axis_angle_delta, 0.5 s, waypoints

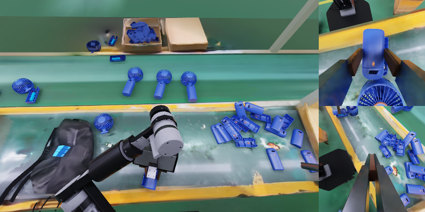R 371 -296 195, 32 56 -77, 87 -50 0, 0. L 370 174 51, -41 9 -91, 22 98 -1, 39. Camera 322 163 659, 50 -3 -87, -3 -100 2

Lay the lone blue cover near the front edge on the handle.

right position: 0.0 -0.1 0.0; rotation: 0.68 0.08 -0.73 0.7
left position: 0.5 1.3 -0.6; rotation: -0.06 0.09 -0.99 0.3; gripper: 2.8
